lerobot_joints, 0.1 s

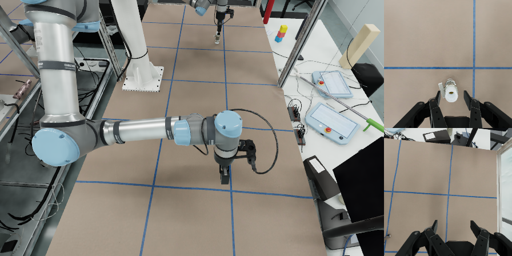R joints 91 -89 96 -93 131 -1, 522 -805 257, 7 -5 -100, 4 -100 5, 88. L joints -58 -104 -92 -104 -127 -43, 545 496 103, 0 0 -100, -1 -100 0, 63. Camera 414 -1121 1004, -3 57 -82, 100 6 0
{"right_j1.pos": 91.2, "right_j2.pos": -88.5, "right_j3.pos": 96.2, "right_j4.pos": -92.9, "right_j5.pos": 131.0, "right_j6.pos": -1.3, "right_grip.pos": 100, "left_j1.pos": -57.9, "left_j2.pos": -103.6, "left_j3.pos": -92.2, "left_j4.pos": -104.3, "left_j5.pos": -127.5, "left_j6.pos": -42.8, "left_grip.pos": 71}

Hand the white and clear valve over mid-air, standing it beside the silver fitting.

{"right_j1.pos": 91.2, "right_j2.pos": -88.5, "right_j3.pos": 96.2, "right_j4.pos": -92.9, "right_j5.pos": 131.0, "right_j6.pos": -1.3, "right_grip.pos": 100, "left_j1.pos": -57.7, "left_j2.pos": -103.6, "left_j3.pos": -91.7, "left_j4.pos": -104.8, "left_j5.pos": -127.4, "left_j6.pos": -43.0, "left_grip.pos": 72}
